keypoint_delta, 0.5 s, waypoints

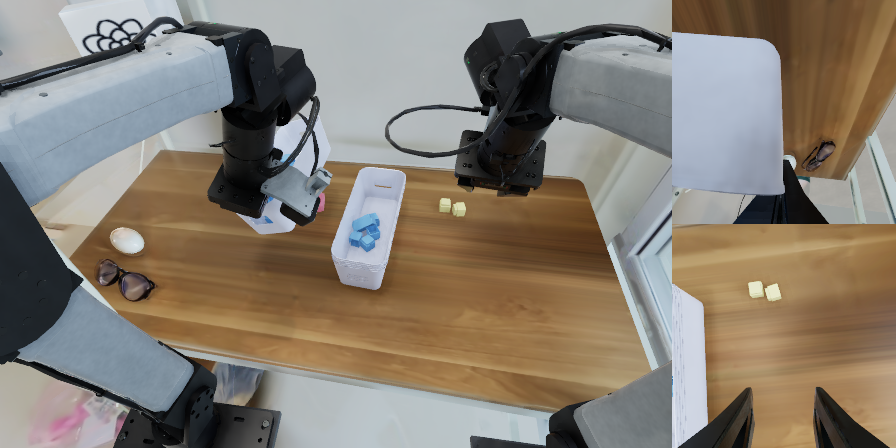R 194 382 423, 9 91 41, 96 4 -29, 40. L -157 375 394, -29 93 22, -24 15 -96, 1. Camera 550, -5 73 69, 100 7 0

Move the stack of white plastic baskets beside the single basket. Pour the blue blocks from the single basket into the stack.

R582472475495502491490497510 L542476502557512485553514477
